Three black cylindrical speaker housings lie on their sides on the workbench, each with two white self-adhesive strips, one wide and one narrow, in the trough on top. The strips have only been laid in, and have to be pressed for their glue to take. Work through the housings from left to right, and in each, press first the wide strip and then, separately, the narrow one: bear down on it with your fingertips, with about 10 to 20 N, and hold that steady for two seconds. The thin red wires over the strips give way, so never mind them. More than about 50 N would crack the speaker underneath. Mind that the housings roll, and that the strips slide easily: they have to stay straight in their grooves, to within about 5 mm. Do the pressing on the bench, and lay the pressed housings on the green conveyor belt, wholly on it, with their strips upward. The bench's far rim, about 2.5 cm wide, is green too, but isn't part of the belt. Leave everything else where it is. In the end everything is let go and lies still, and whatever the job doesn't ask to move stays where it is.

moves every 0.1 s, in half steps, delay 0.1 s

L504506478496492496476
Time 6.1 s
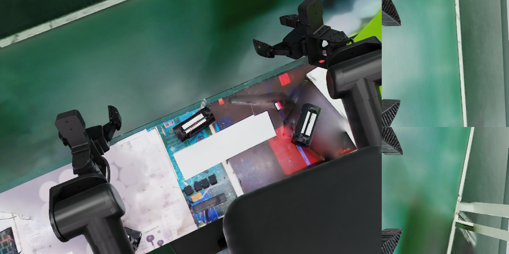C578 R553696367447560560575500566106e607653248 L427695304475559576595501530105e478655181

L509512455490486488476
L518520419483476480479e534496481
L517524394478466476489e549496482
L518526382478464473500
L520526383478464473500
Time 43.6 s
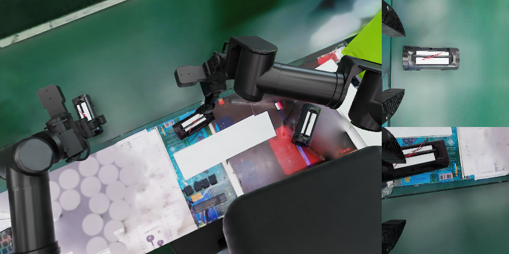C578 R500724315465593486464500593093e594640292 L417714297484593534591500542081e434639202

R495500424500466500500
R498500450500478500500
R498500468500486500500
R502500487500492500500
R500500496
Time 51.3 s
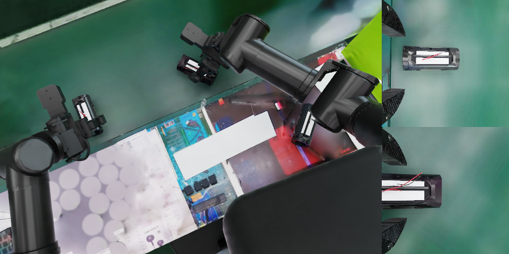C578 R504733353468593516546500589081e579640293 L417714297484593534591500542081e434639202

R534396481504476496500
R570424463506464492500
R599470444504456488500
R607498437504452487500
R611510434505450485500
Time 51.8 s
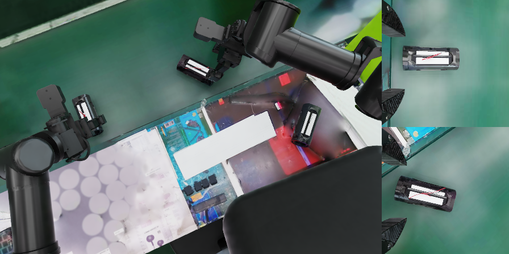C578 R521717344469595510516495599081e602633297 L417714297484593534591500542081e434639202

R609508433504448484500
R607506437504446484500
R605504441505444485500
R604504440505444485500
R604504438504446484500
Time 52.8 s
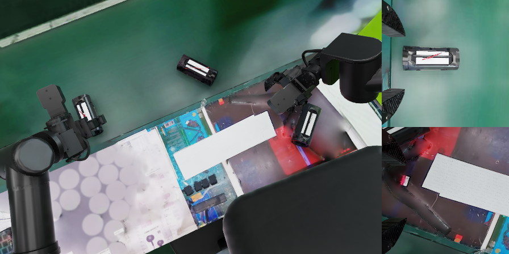C578 R573718315491600500425494566081e641602291 L417714297484593534591500542081e434639202

R613506433502458487500
R598504442501468489500
R585504446500476491500
R557502461500484496500
R542502469497492496500
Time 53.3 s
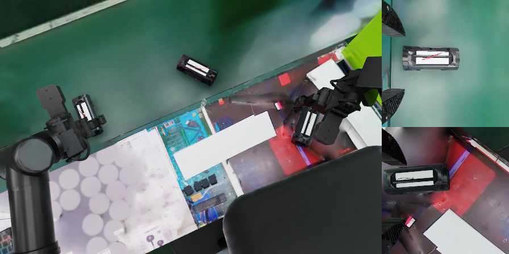C578 R596719302500600500410499543081e649590285 L417714297484593534591500542081e434639202

R518500487
R505500494
hold
hold
R504512497500498500460
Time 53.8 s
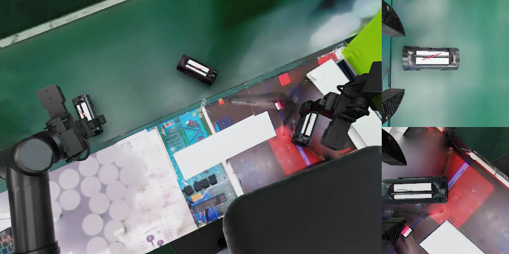C578 R598719301500600500409500542081e649589284 L417714297484593534591500542081e434639202

R507524495500498500460
R508532493500498500460
R508534493500496500460
R507536495498496499460
R507536495498498499468
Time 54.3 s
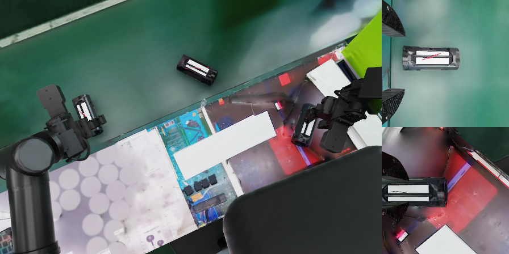C578 R599726300500600500408500539017e648592285 L417714297484593534591500542081e434639202

R504528497500500500483
R504520497
R502514501
R502510501
R501506498
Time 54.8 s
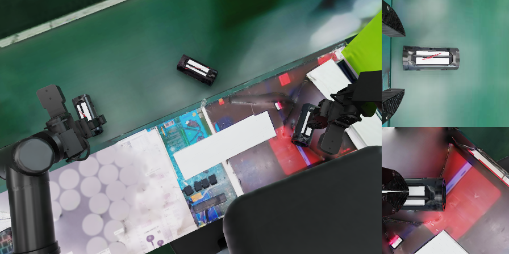C578 R599731300500600500408500539000e647596286 L417714297484593534591500542081e434639202

R502504496
R502504496
R502504496
R502504496
R502502496
R502502496
R502502496
R502502496
R502502496
R502502496
R502502496
R502504496
R502504496
R502504496
R502504496
R502504496
R502504496
R502504496
R502504496
R502504496
R502504496
R502504496
R502504496
R502504496
R502504496
R502504496
R502504496
R502504496
R502504496
R502504496
R502504496
R502504496
R502504496
R502504496
R502504496
R502504496
R502504496
R502504496
R502504496
R502504496
R502504496
R502504496
R501496498
R500490500
R486488506
R471486514
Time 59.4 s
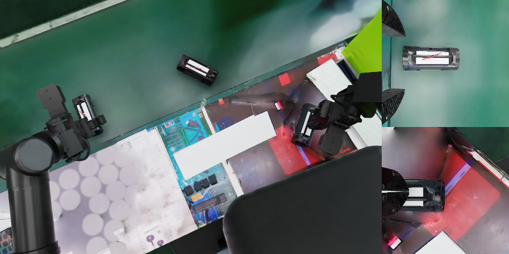C578 R599730300501600499408501539000e647596286 L417714297484593534591500542081e434639202

R471496514
R480506513
R495512506
R500512504
R504508500
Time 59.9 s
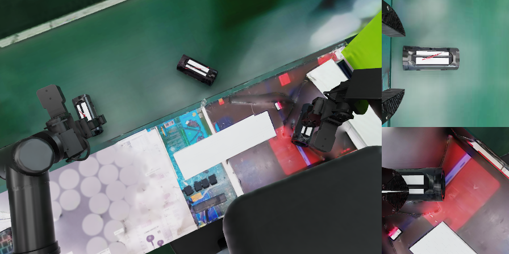C578 R595731302500600500408500539000e646598287 L417714297484593534591500542081e434639202

R506504496
R507504495
R508506493
R508506493
R508504493
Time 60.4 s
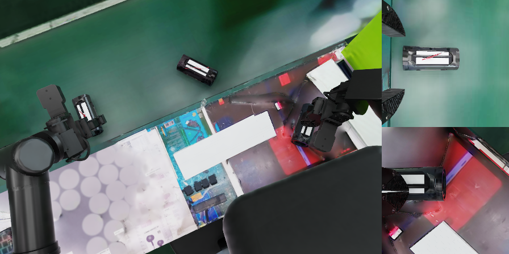C578 R595732302499600500408499539000e646599287 L417714297484593534591500542081e434639202

R508504493
R508504493
R510504494
R510504494
R508506493
R508506493
R508504493
R510504494
R510504494
R508504493
R508504493
R510504494
R510504494
R508504493
R508504493
R510504494
R510504494
R508506493
R508506493
R510504494
R510504494
R510504494
R508504493
R508504493
R510504494
R510504494
R508506493
R502498496
R496490503
R498488499489500504540
R503488499479500510540
R515488505466502514540
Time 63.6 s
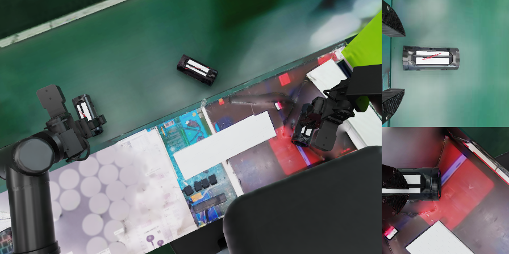C578 R595730299496599491408500538025e645598287 L417714297484593534591500542081e434639202

R520486505455502518540
R517488515469502514540
R512494517482502509533
R504498506491500505519
R503500508498500499508
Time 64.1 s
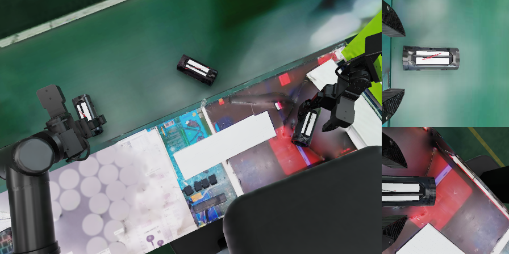C578 R598727299486593465408500539079e643601290 L417714297484593534591500542081e434639202

hold
hold
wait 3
R499522502
R499546502
R502562496
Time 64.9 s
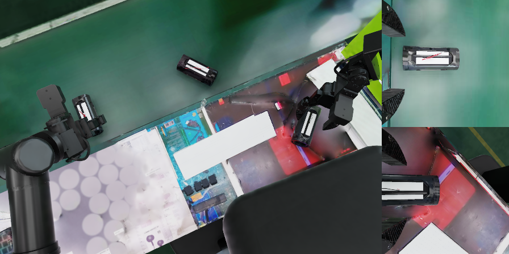C578 R597731301486593466408500539081e641604291 L417714297484593534591500542081e434639202

R504568496
R506552496
R504534496
R506516496500500500467
R503504495500500500467
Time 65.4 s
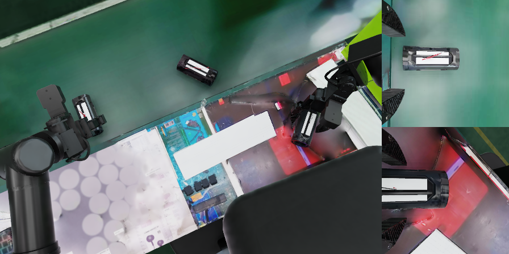C578 R597742300485593466408500539075e636612292 L417714297484593534591500542081e434639202

R504500496500500500473
R502500496500500500489
R504500497500500500489
R504500497500500500489
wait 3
R501476498
R500452500
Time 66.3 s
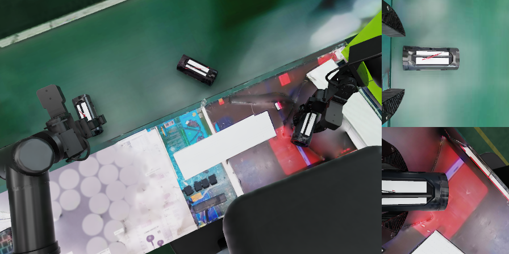C578 R598741299486593465408500539059e637610292 L417714297484593534591500542081e434639202

R479430530500514500490
R455420558500530500490
R438446585504544502490
R431478593504550502490
R431496591502554501490
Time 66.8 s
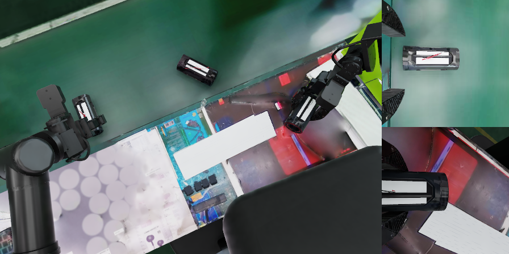C578 R588727314476593471423501564059e640604292 L417714297484593534591500542081e434639202

R431500591502558501490
R437500587500560500490
R436498584500560500490
R434498583502562501490
R432498583502562501490
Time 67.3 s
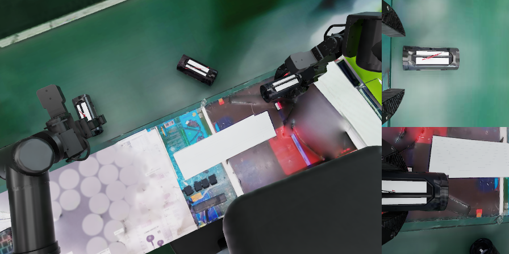C578 R572728336465593488471501596059e634610295 L417714297484593534591500542081e434639202

R432496583502560501490
R431494586501560503490e457546510
R431494591501560503490e445552511
R431498591501560503490
R428504591502554501490
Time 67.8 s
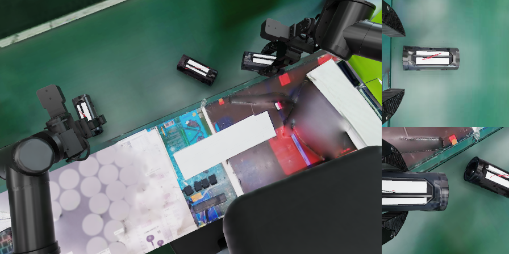C578 R556729357465593509526501597059e622620298 L417714297484593534591500542081e434639202

R425508597502550501490
R441528574501536503490
R460548549501526503490
R487548522500514500490
R494534508
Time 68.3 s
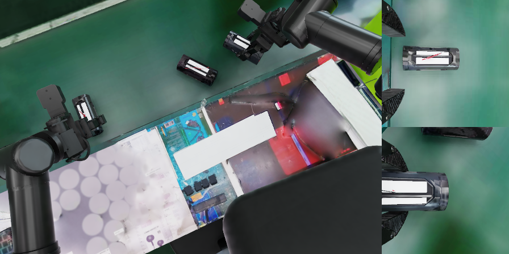C578 R544738372469593519553500585059e602629302 L417714297484593534591500542081e434639202

R499516506
R499504502
R496496504
R496496504
R497496505
R496496503
R496496503
R496496503
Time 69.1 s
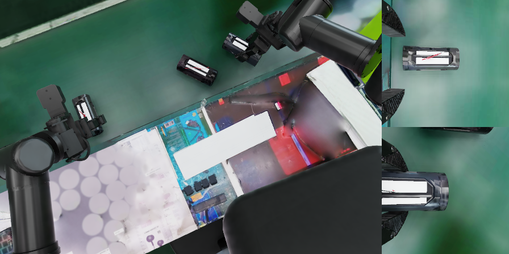C578 R545740372469593519553500585059e599630302 L417714297484593534591500542081e434639202

R498498504
R498498504
R498498504
R496498503
R496498503
hold
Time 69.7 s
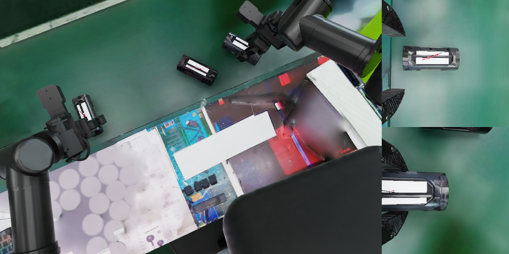C578 R545740372469593520553500585059e598631302 L417714297484593534591500542081e434639202

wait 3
R498510499
R498520499
R501522498
R503518499
R502510501
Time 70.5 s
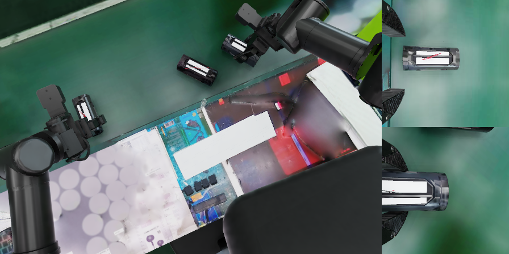C578 R544743373468593520553500585059e596631302 L417714297484593534591500542081e434639202

R501506498
R500504500
R500504500
R500504500500500500523
R500502500500500500523
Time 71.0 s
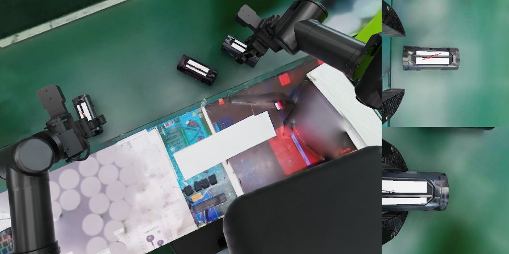C578 R544744373468593520553500585062e595632302 L417714297484593534591500542081e434639202

R503502499500500500519
R504502497500500500508
R504502497
R504504496
R504504496
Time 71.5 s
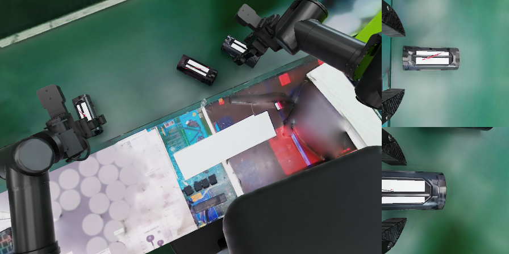C578 R544744373468592520552500585081e595632302 L417714297484593534591500542081e434639202

R504504496
R505504498
R506504496
R504504496
R504504497
R504504496
R504504496
R504504497
R506504496
R504504496
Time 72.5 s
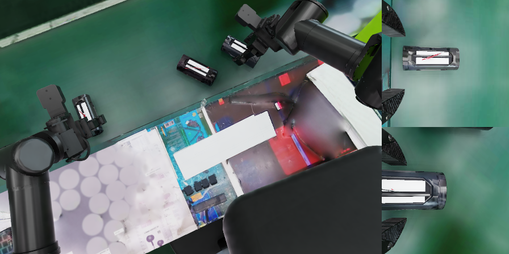C578 R544744373468593520553500585081e595632301 L417714297484593534591500542081e434639202

R502502496
R504504496
R504504496
R506504496
R506504496
R506504496
R506504496
R506504496
R504504497
R502502496
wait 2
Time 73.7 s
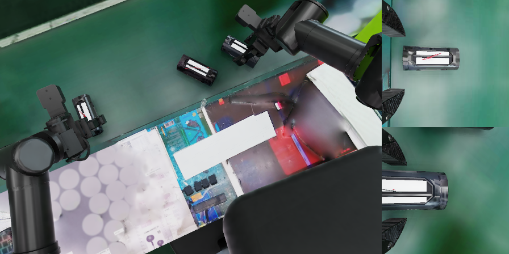C578 R544744373468593520552500585081e596632301 L417714297484593534591500542081e434639202

hold
R502480501
R500460500
R499420502
R498394495
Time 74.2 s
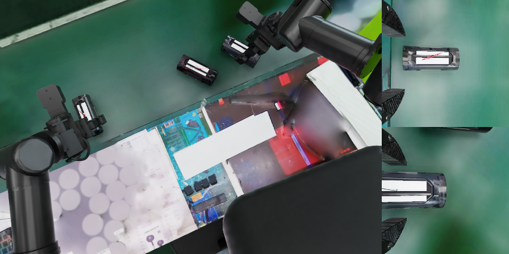C578 R545737372469593519553500585081e602629301 L417714297484593534591500542081e434639202

R506394470
R514412440
R518442428
R516458436
R512474453e536500473
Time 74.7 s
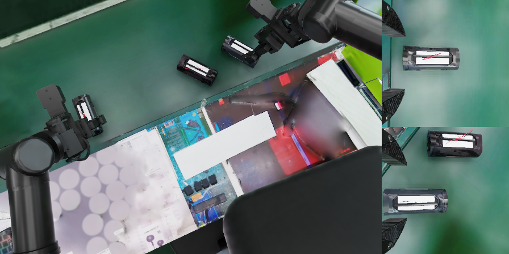C578 R548717360468593520553500585081e619623298 L417714297484593534591500542081e434639202

R511484470e521504481
R503494486
R500498496
hold
hold
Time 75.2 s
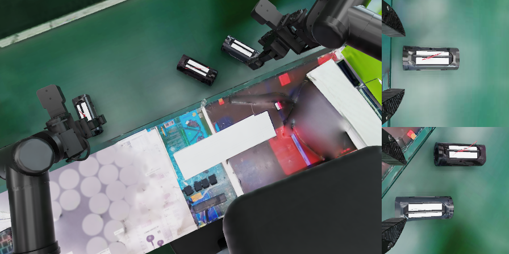C578 R550715356468593520553500585081e624623295 L417714297484593534591500542081e434639202

hold
hold
hold
hold
hold
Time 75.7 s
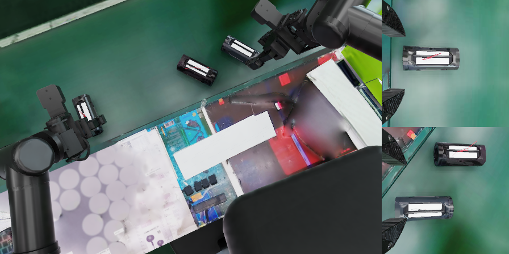C578 R549715356468593520553500585081e624623295 L417714297484593534591500542081e434639202

hold
hold
hold
hold
hold
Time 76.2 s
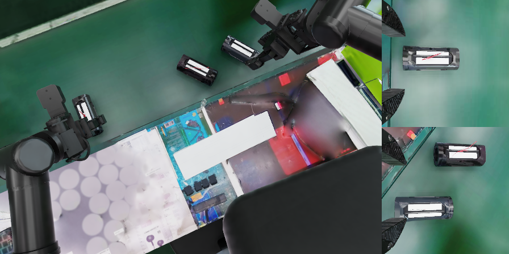C578 R549715356468593520553500585081e624623295 L417714297484593534591500542081e434639202

done
